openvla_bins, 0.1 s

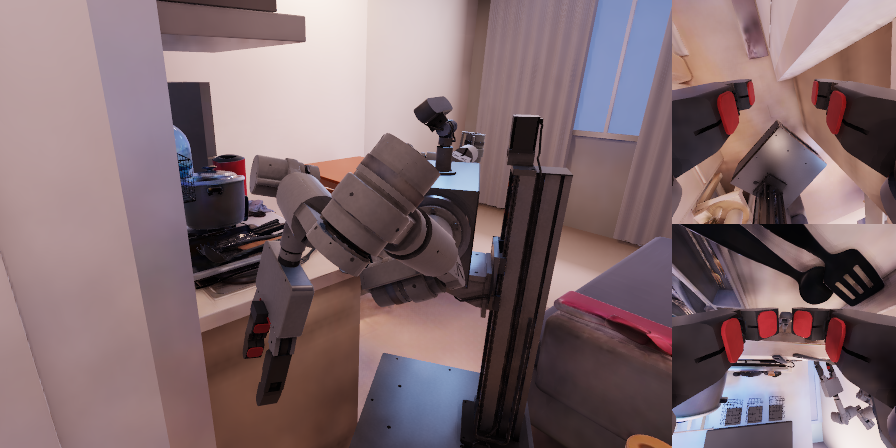R 70 80 1624, -52 78 -35, 75 22 -62, 2. L -166 323 874, -27 88 40, -35 -47 81, 106. Base. Head -13 40. Camera 753, 0 -94 -34

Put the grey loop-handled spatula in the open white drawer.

122 134 123 126 126 131 0 128 128 128 128 128 128 255 128 128 128 128 128
